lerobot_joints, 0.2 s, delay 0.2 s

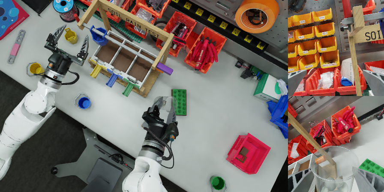R joints -10 -35 11 -114 123 -9 -56, 610 -126 191, 91 14 -40, -10 -85 -51, 53. L joints 67 -56 -73 -91 -27 5 14, 691 290 212, 98 0 18, 2 -99 -16, 81. Camera 488 -102 921, 16 8 -98, 47 -88 0
{"right_j1.pos": -10.0, "right_j2.pos": -35.0, "right_j3.pos": 11.0, "right_j4.pos": -113.9, "right_j5.pos": 122.6, "right_j6.pos": -8.5, "right_j7.pos": -55.6, "right_grip.pos": 66, "left_j1.pos": 66.6, "left_j2.pos": -56.2, "left_j3.pos": -73.2, "left_j4.pos": -91.4, "left_j5.pos": -26.8, "left_j6.pos": 4.9, "left_j7.pos": 14.2, "left_grip.pos": 100}

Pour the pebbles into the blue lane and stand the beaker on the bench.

{"right_j1.pos": -11.0, "right_j2.pos": -52.1, "right_j3.pos": 17.1, "right_j4.pos": -111.0, "right_j5.pos": 124.5, "right_j6.pos": -18.5, "right_j7.pos": -64.0, "right_grip.pos": 49, "left_j1.pos": 66.6, "left_j2.pos": -56.2, "left_j3.pos": -73.2, "left_j4.pos": -91.4, "left_j5.pos": -26.8, "left_j6.pos": 4.9, "left_j7.pos": 14.2, "left_grip.pos": 100}
